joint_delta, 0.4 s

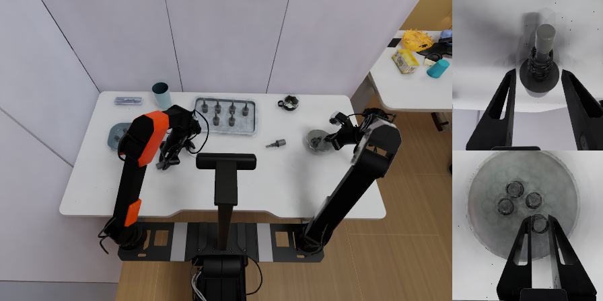R joints -31 112 -76 36 35 -68, 366 -433 55, 45 37 -81, 66 -75 2, 15. L joints -32 125 -92 77 17 29, 256 230 17, -23 45 -86, -89 -45 0, 39. Camera -163 -8 873, 49 -1 -87, 1 -100 2

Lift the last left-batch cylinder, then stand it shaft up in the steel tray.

R500510525469500499515 L508490530476503506475
